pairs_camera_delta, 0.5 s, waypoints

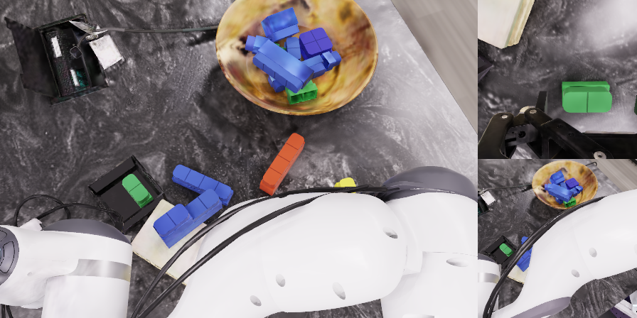R -262 234 831, 3 37 93, -12 92 -36, 88. Camera 930, 0 -38 -92

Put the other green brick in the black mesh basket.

position x=-16 y=+5 z=+7 rotation rx=-0.9 ry=-2.0 rz=-1.0 grip=-1
